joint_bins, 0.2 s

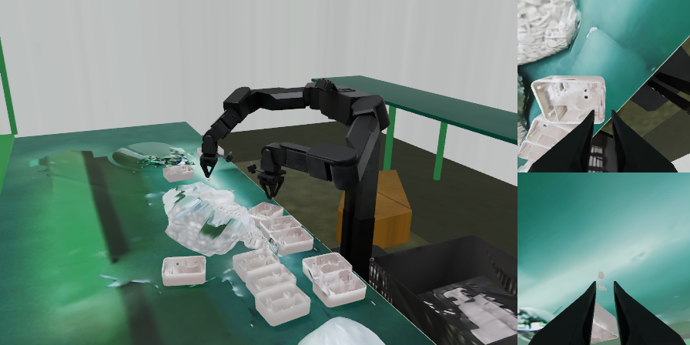R joints -82 34 100 -79 55 65 -43, 524 -252 35, 8 -4 -100, 44 90 0, 26. L joints 67 -44 -81 109 72 9 -89, 387 168 78, 0 0 -100, -82 -57 0, 25. Camera 998 1680 765, -33 -88 -34, -94 35 0

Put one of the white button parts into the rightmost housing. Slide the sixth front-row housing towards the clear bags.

128 128 128 128 128 128 128 66 132 127 119 128 130 131 135 67
